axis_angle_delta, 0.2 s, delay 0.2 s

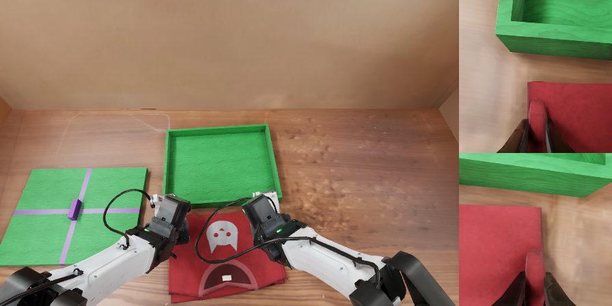R 322 -110 27, 49 -9 -87, 12 -98 17, 11. L 316 165 24, 47 8 -88, 17 -99 0, 12. Camera 62 5 783, 55 0 -83, -1 -100 0

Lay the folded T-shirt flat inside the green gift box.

right position: 0.0 0.0 0.0; rotation: 0.26 -0.96 -0.14 0.1; gripper: 0.0
left position: 1.3 -0.8 0.1; rotation: -0.11 -0.06 -0.99 5.4; gripper: 0.0
